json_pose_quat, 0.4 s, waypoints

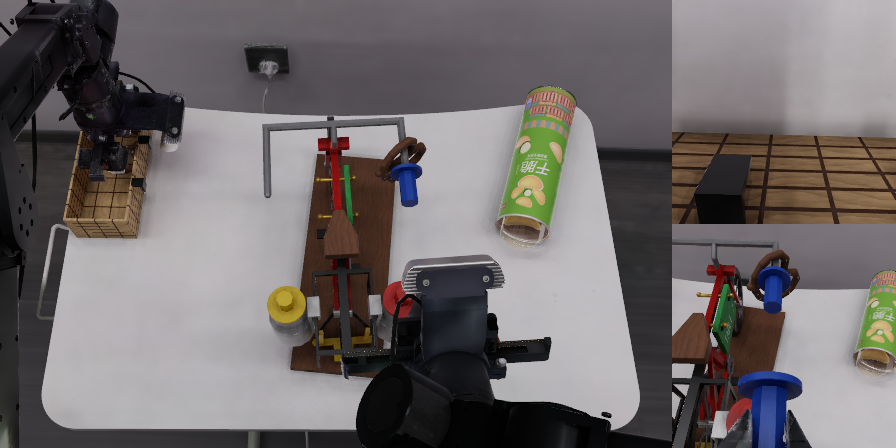R 220 -88 236, 87 6 -50, 7 -100 0, 17. L 498 290 29, 0 -1 -100, -100 0 0, 54. Camera 2 0 866, 42 0 -91, 0 -100 0
{"right": {"position": [0.220, -0.088, 0.236], "rotation": [0.018, -0.864, -0.029, -0.502], "gripper": 0.017}, "left": {"position": [0.498, 0.290, 0.029], "rotation": [0.005, 0.707, -0.707, 0.002], "gripper": 0.054}}

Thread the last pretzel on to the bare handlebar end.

{"right": {"position": [0.219, -0.089, 0.236], "rotation": [0.016, -0.865, -0.025, -0.500], "gripper": 0.000}, "left": {"position": [0.498, 0.292, 0.017], "rotation": [-0.001, 0.707, -0.707, -0.002], "gripper": 0.055}}
